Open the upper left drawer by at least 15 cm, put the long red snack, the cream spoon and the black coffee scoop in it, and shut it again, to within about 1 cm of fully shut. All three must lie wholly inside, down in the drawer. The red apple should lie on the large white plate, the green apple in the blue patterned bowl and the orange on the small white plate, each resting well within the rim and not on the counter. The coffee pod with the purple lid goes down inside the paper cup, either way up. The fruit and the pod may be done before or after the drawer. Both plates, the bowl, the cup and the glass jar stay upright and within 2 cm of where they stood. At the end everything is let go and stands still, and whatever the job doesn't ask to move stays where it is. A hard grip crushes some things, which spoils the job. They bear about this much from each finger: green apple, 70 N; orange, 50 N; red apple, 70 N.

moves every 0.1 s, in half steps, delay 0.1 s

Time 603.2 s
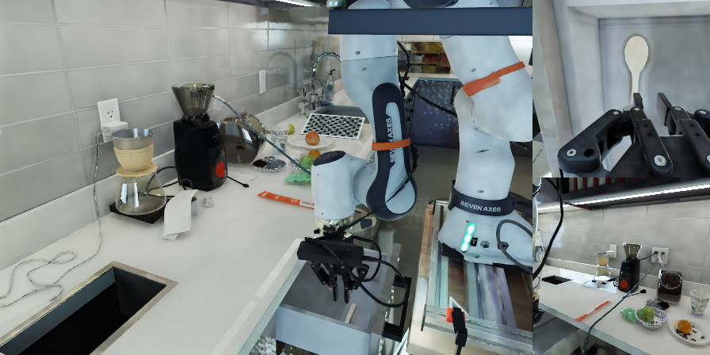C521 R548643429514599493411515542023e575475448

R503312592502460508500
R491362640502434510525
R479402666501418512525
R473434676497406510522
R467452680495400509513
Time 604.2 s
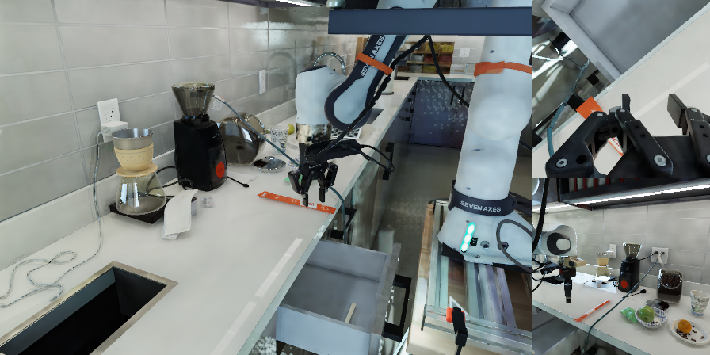C521 R533605484504600501415504447048e609457456

R447506658495402504500
R456514628495420504500
R464518601495434502500
R474516561495456502500
R480512533496472500500
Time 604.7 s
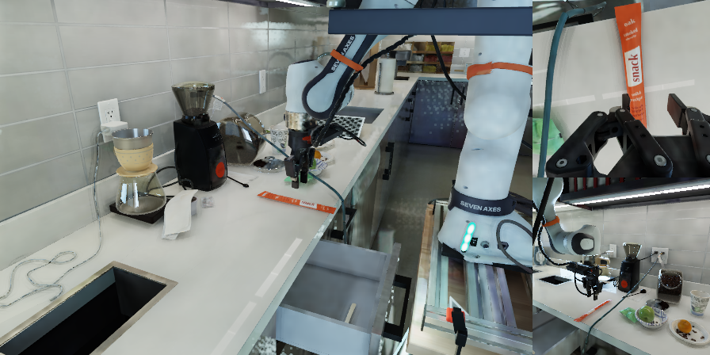C521 R527605507500600501448501415048e603460465

R488508514497484501500
R493504505497488501500
R495502504497492501500
R496502503497492501500
R496502503497494501500
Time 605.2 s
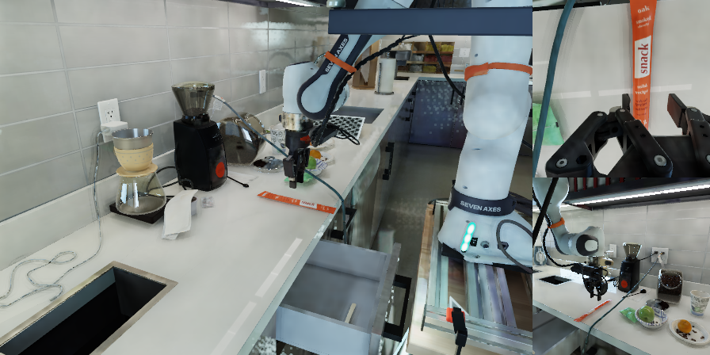C521 R525606509501600501452501413048e601461467

R496502503497494501500
R496502503497494501500
R496502503497494501500
R496502503497494501500
R496502503
R497502501
hold
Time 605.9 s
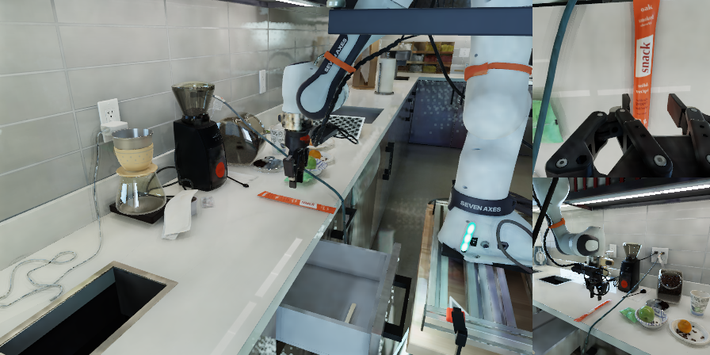C521 R525606510501600501454501411048e601461467

R497502496
R497500496
R497500496
hold
hold
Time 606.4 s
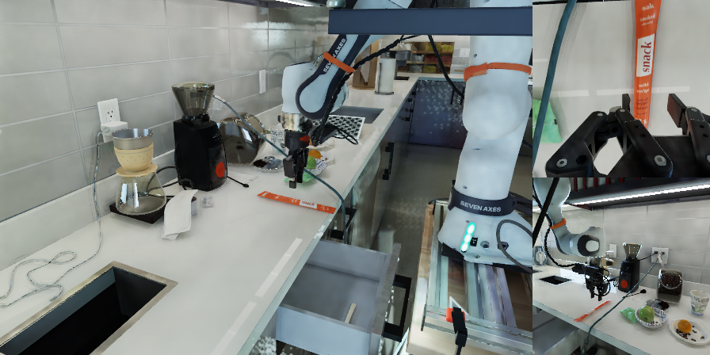C521 R525606510501600500454500411048e600462468

hold
hold
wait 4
R500522500
R500546500
R498568499
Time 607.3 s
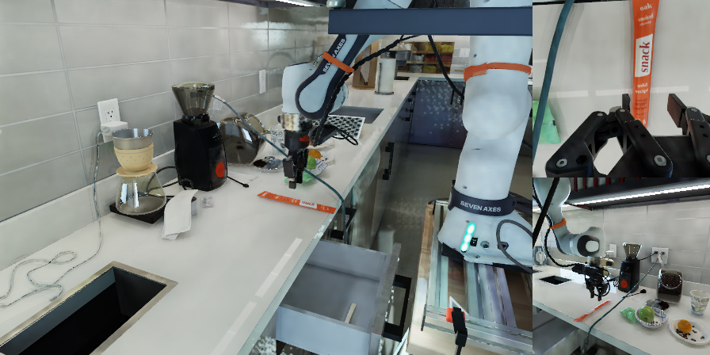C521 R525607509501600499454500411048e600462468

R495584502502498501500
R494574503
R494558508
R492536511505498503500
R492522514505498503500
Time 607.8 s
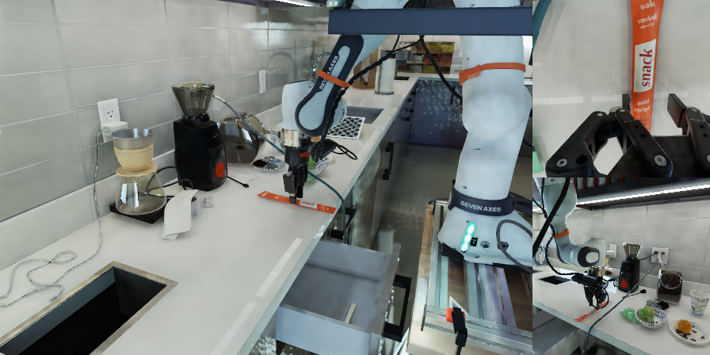C521 R525619507501600497454498411048e593466473

R495514513508498502500
R497512514506498501500
R500510513506498501500
R498508512506500501500
R500506513506500501500
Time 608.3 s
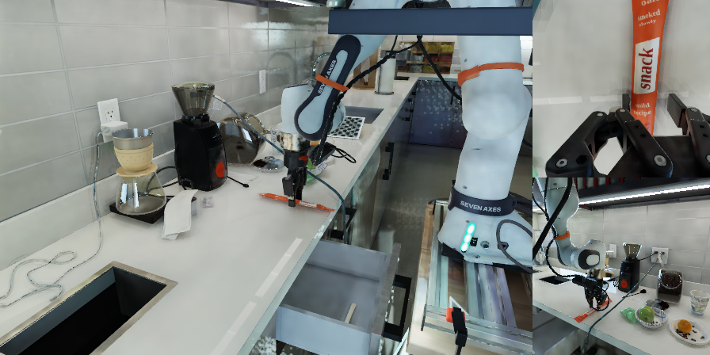C521 R525621507501600497455497411048e592468475

R500506513506500501500
R500506513508500502500
R500506513508500502500
R500506513506500501500
R499504511506500501500
R499504511506500501500
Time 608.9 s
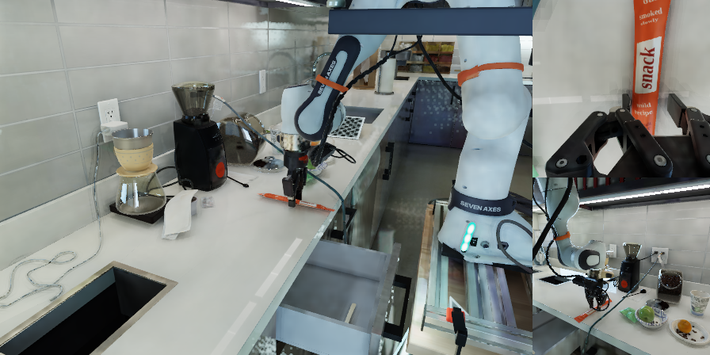C521 R525621508501600497455498411048e591468475

R499504511506500501500
R499504511506500501500
R499504511506500501500
R500504509
R500504504
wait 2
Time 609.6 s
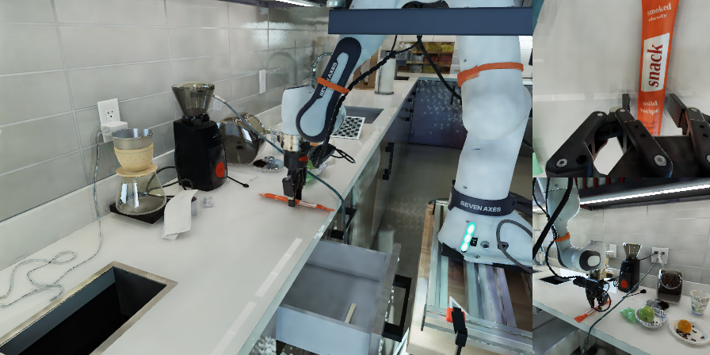C521 R524621509500600499455500411048e591468475

R500500496
hold
hold
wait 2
R503500499500500500493
R503498499500500500493
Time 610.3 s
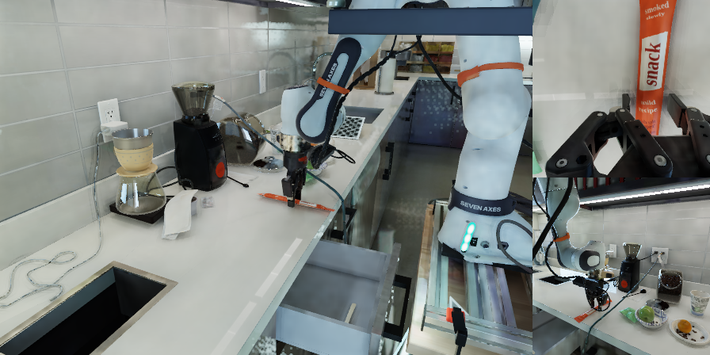C521 R524621509500600500455500411046e591468475

R504498497500500500488
R505500498500500500493
R505500498500500500461
R507500499498500499466
R509500500498500499469
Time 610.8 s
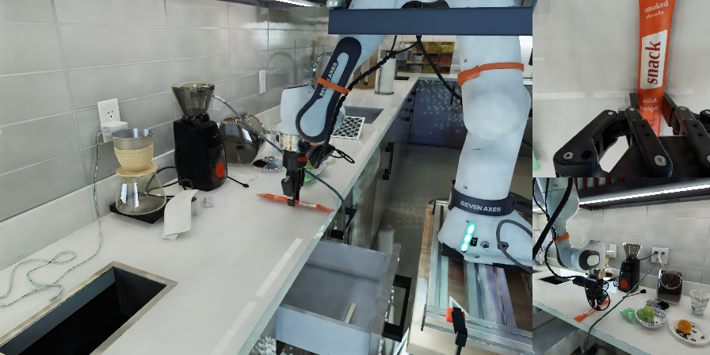C521 R523621509500600500455500411030e591468475

R509500500498500499471
R513482493498508499471
R515464485498516499471
R525452457498540499490
R536442429498562499490
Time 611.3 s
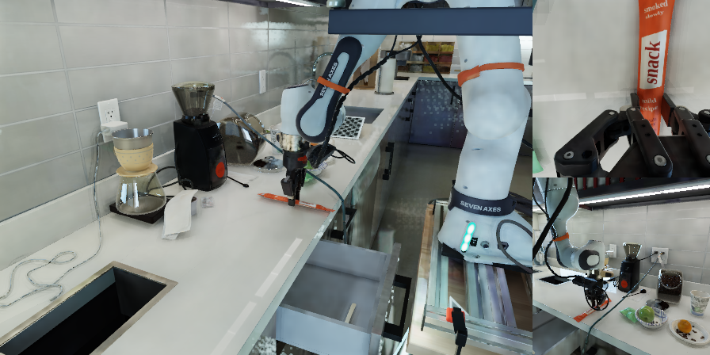C521 R524620508500600500449500414030e592467472

R549442392498580499490
R561442369498590499490
R572452353498596499490
R578458347498598499490
R580468343499600502490
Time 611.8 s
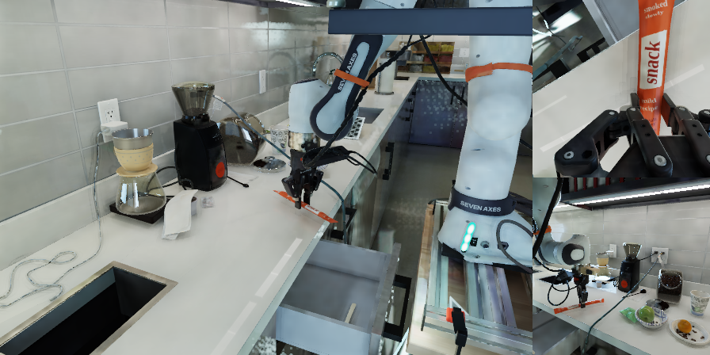C521 R531615486501600500412501453030e600461462

R578476342501600503490
R577486344501600503490
R575492347501600503490
R572500357501598503490
R569508367501598503490
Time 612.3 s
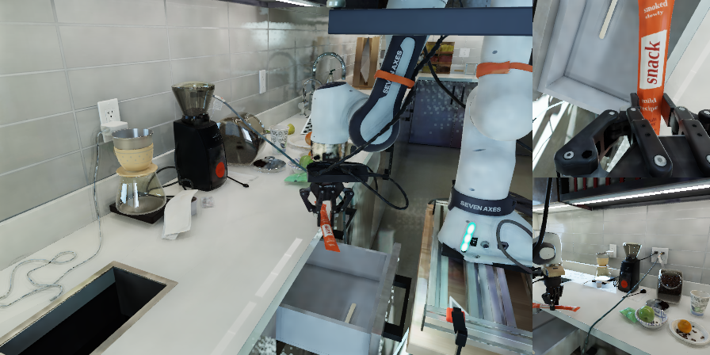C521 R543615456501600500401501513030e608457451

R558532400501570503490
R547556430501542503490
R531580467501520503490
R519602485498512499490
R510620494496508498490e322576506
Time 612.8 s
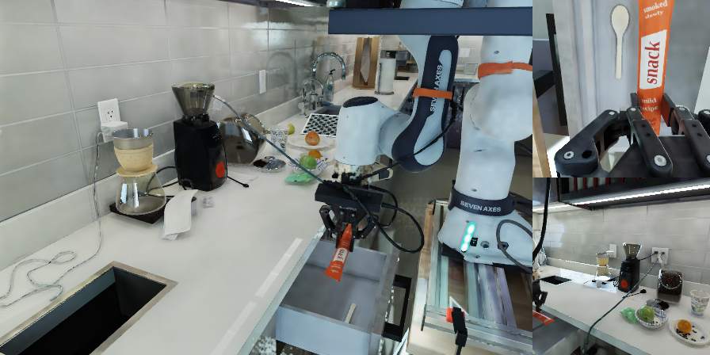C521 R551622442498600501408498540030e602460447

R504632500497506496490e308598469
R494642503500504496490e308616440
R485646510503500495490
R472638514505498496490
R464626517
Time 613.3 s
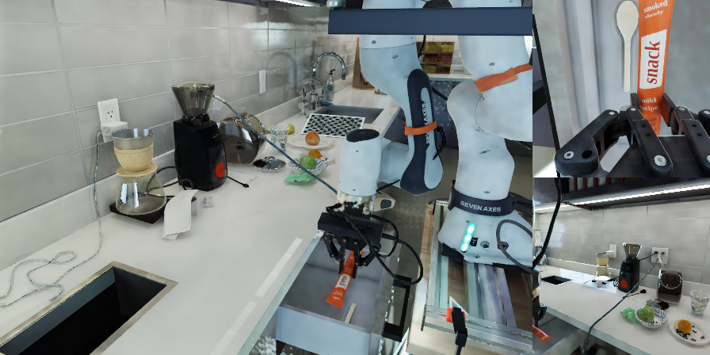C521 R553642441499600499410500543030e578473444

R466602516
R471582512e430584487
R478564507e449564493
R484552500
R489534494
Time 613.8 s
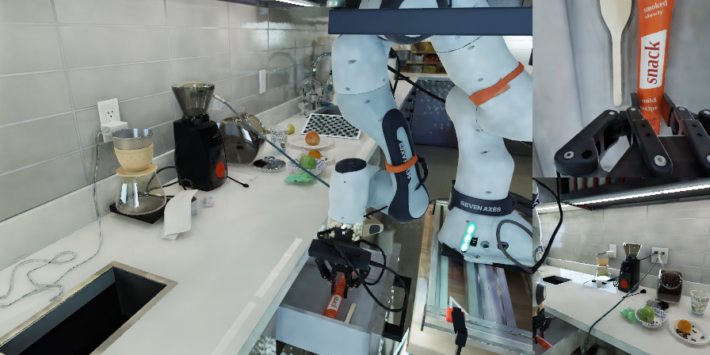C521 R550657444500600501410500543030e563488439

R490520497
R489510499
R490504497
R490502497
R490502497
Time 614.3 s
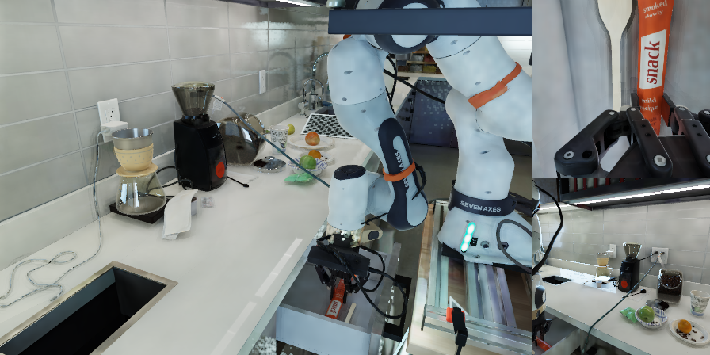C521 R550659443500600501410500543029e561491438

R492502498
R492502498
R492502498
R492502498
R492502498
R493502496
R496502500
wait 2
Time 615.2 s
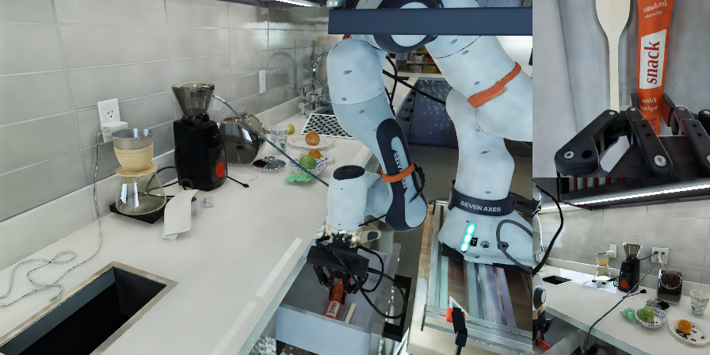C521 R549659443500600500409499542029e561492439

hold
hold
hold
R500502500500500500514
R500502500500500500514
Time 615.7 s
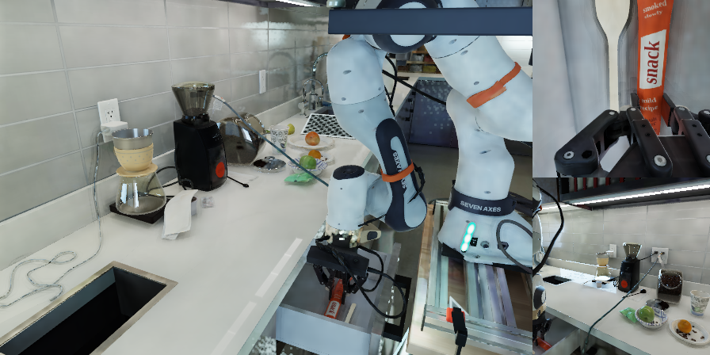C521 R549659443500600500409500542029e561492439

R500502500500500500514
R500500500500500500507
R506474497
R512448495
R518398492
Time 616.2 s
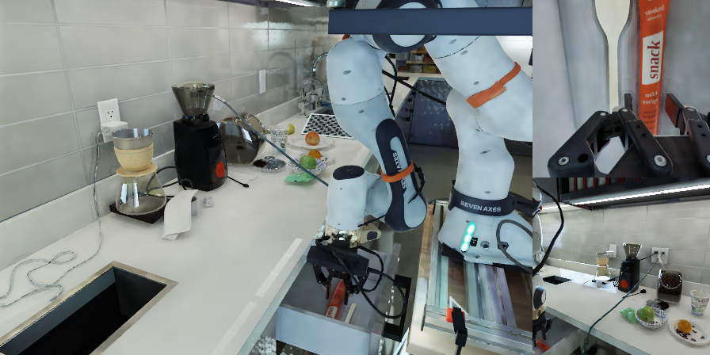C521 R548659443499600500409499542043e564488441

R526352489
R527310492
R527282496
R511274522501496498500
R496276554504492500500e810360494
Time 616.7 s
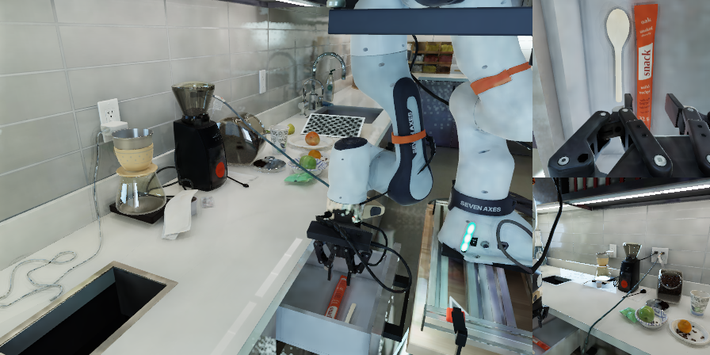C521 R548638439500600498410501543043e580472446

R474302599507484499500e762402468
R453324625505476498500e707436461
R435358647504466500500e630466481
R421394655503460499500
R415436654502456496484
